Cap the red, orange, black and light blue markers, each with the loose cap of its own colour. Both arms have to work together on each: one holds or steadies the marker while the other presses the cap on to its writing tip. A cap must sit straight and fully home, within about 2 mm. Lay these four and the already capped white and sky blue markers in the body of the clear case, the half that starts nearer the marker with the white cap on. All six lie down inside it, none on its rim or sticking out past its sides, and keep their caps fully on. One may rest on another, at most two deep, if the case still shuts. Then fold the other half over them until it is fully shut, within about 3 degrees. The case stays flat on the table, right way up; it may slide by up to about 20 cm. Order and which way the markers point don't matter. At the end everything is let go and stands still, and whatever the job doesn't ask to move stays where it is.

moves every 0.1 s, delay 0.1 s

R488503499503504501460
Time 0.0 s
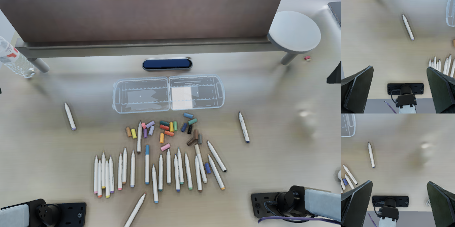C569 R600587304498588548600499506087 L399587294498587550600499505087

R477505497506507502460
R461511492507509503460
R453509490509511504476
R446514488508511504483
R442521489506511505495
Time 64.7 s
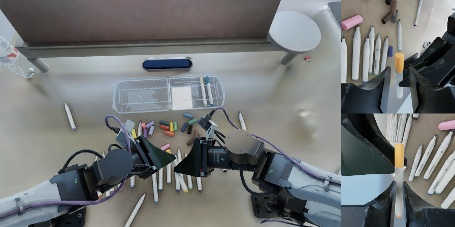C569 R505637259411544512546586522011 L502636267570552549547415522030

R503494497 L473494498500494505500
R517502495501498495490 L458493492499493509500
R530509492502497490490 L445499487498491514500
R534515517506501482490 L445522488496489528500
R534524544508507474490 L448543492496487541500
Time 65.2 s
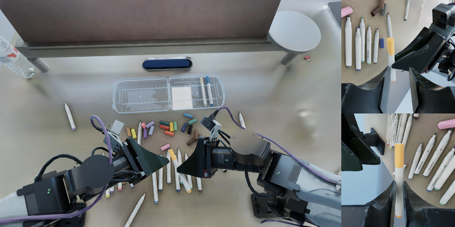C569 R509635260412546515548584525011 L494625261571550550546414520030

R531528564509511469490 L459552498499488551500
R529528569510512467490 L466546502503489553500
R532531568509511465490 L469540505509491554500
R534532567508511464490 L468536506513493554500
R535530567506511463490 L470531507516496549500
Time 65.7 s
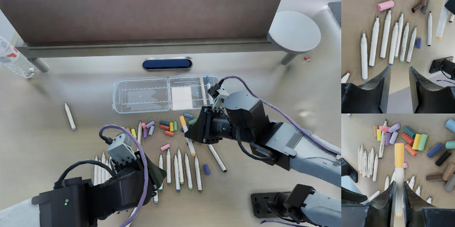C569 R515638291436567538577560524011 L495638255536579550583449520030

R536529566505512463490 L473525507517498545500
R536528564504511463490 L474525508515499537500
R537528562503511463490 L476525509513499531500
R535525557502510466490 L470524513510498526500
R532522553501509469490 L468521515509497523500
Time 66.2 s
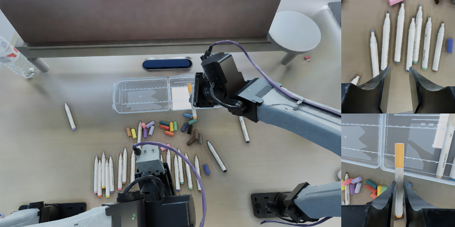C569 R520643322470578554595526515011 L498649251513582556597477511030

R525522540499507475490 L469511516508496518500
R518525529497505481490 L472504516508496515500
R517530510493503485490 L473500516508496513500
R518533498491501487490 L474499516508496512500
R518528492492501489490 L473501515508496513500
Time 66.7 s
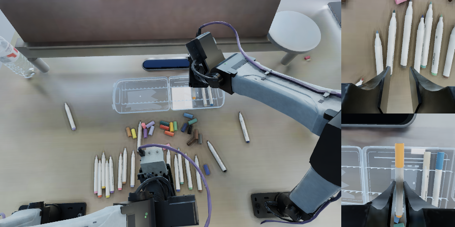C569 R522648336486580558599510509011 L497651252509582556598482512030

R516522491493500491490 L473501515508496513500
R515517492494500493490 L475501513507497512500
R514516492494500493490 L479500510505498510500
R514516492494500493490 L483499507504499507500
R514516492494500493490 L488499505502499505500
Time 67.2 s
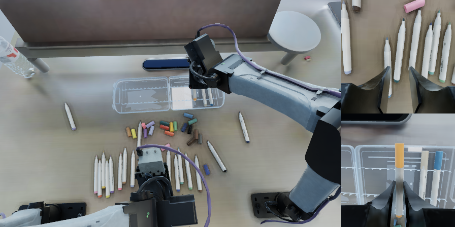C569 R523649336489581557599508509011 L492652254501579561599489512030

R512515493495500494490 L492500503501499503500
R509511494496500496490 L495501502
R505506496498500497490 L498501500
R503503497
R501502498
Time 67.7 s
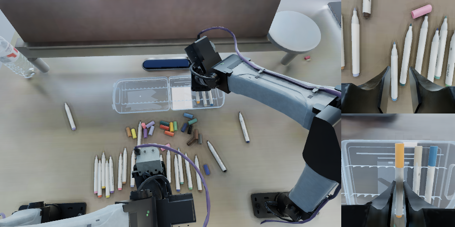C569 R526652334493584554600503509011 L490651255498578562599492513030

R500502499
R500502499
R500502499
R500502499
R500502499
R500502499
R500502499
R500502499
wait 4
